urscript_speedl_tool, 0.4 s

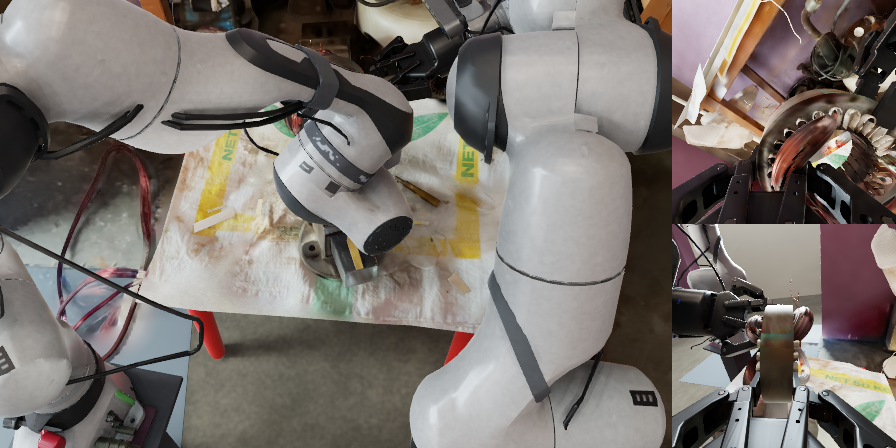R 52 731 750, -90 34 -29, -27 9 96, 38. L -55 698 722, -33 19 92, 68 73 10, 37. Camera 993, 0 83 55, 100 0 0

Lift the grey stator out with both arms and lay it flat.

speedl(in_tool([0.002, 0.000, 0.000, -0.01, 0.01, 0.01]), a=5) # right
rq_move(255) # right
speedl(in_tool([-0.002, 0.000, 0.000, -0.01, -0.01, -0.01]), a=5) # left
rq_move(254) # left
